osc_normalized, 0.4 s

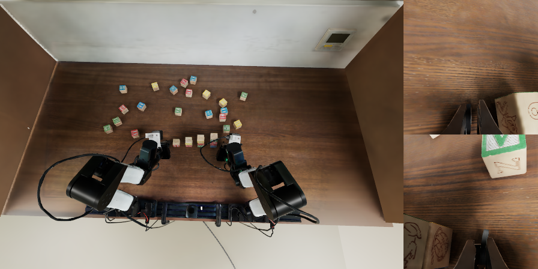R 293 -126 14, 71 31 -63, 8 -93 -36, 8. L 293 136 16, 73 -28 -62, -5 -93 36, 9. Camera -9 -43 933, 36 2 -93, 4 -100 0

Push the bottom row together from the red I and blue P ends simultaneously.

[0.002, 0.032, -0.009, -0.001, -0.010, 0.004, 0.84, 0.009, -0.036, -0.008, 0.002, -0.005, 0.000, 0.85]
